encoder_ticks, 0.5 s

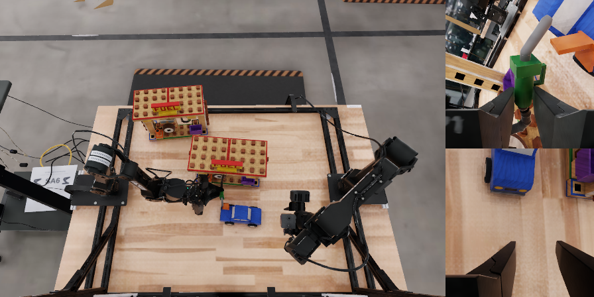R joints 43 91 64 -61 29 41, -123 -199 132, 34 35 -87, 94 -6 34, 31. L joints -11 111 29 66 -18 57, -29 29 87, 13 -95 -27, -49 18 -86, 13. Camera -296 6 1050, 42 1 -91, 0 -100 -1
2533,3085,2778,1352,2384,2517,31,1919,3315,2373,2804,1846,2699,13

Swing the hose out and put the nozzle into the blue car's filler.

2533,3085,2778,1352,2384,2517,31,1946,3309,2337,2842,1911,2896,0
